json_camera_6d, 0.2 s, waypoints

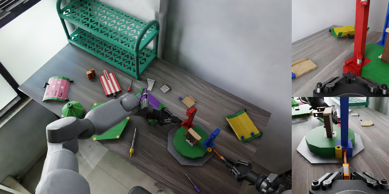R 346 278 1053, -57 -31 76, 75 -56 34, 13. L 173 120 1156, 90 27 33, -7 85 -52, 2. Camera 1073, 0 -52 -86
{"right": {"position": [0.346, 0.278, 1.053], "rotation": [-0.321, -0.768, -0.554, 0.754, -0.561, 0.341], "gripper": 0.013}, "left": {"position": [0.173, 0.120, 1.156], "rotation": [0.421, -0.444, -0.791, -0.066, 0.854, -0.515], "gripper": 0.002}}

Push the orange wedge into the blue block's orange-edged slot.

{"right": {"position": [0.337, 0.270, 1.058], "rotation": [-0.320, -0.769, -0.553, 0.759, -0.557, 0.337], "gripper": 0.000}, "left": {"position": [0.173, 0.120, 1.156], "rotation": [0.427, -0.434, -0.793, -0.067, 0.860, -0.506], "gripper": 0.002}}
